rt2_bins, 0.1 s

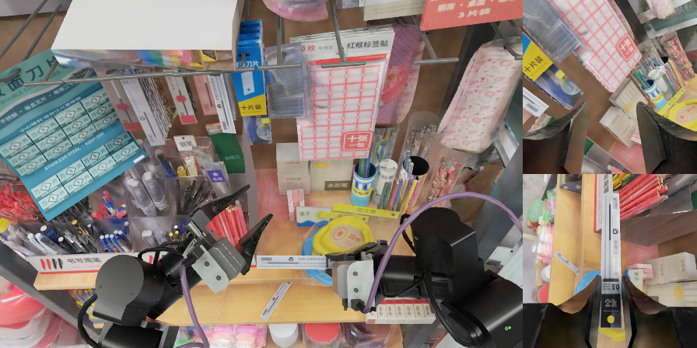R 161 -18 452, 22 91 -35, 80 4 60, 21. L 189 97 580, 62 -75 23, -52 -61 -59, 49. Camera -128 10 1065, 61 13 -78, 8 -99 -10

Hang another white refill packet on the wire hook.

0 131 128 130 128 125 124 224 123 124 120 138 133 119 97
